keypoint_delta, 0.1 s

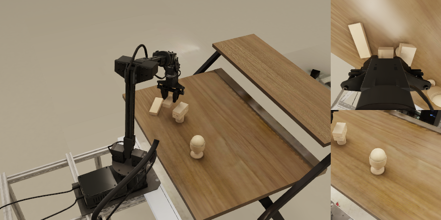R 16 786 1012, 0 100 -1, 91 0 -42, 27. Camera 869, 0 64 77, 100 0 0

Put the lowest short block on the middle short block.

R515492488510500499490500504
